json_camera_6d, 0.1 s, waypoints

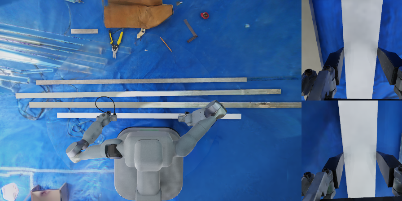R 312 140 2372, -1 -4 100, 1 -100 -4, 46. L -364 136 2370, 0 -5 100, -1 100 5, 47. Camera 2408, 1 5 -100
{"right": {"position": [0.312, 0.140, 2.372], "rotation": [-1.000, -0.006, -0.011, 0.006, -0.999, -0.043], "gripper": 0.046}, "left": {"position": [-0.364, 0.136, 2.370], "rotation": [1.000, 0.010, 0.005, -0.010, 0.999, 0.047], "gripper": 0.047}}

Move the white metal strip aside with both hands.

{"right": {"position": [0.310, 0.139, 2.388], "rotation": [-1.000, -0.020, -0.012, 0.020, -0.998, -0.052], "gripper": 0.002}, "left": {"position": [-0.367, 0.138, 2.386], "rotation": [1.000, 0.021, 0.006, -0.021, 0.999, 0.050], "gripper": 0.001}}
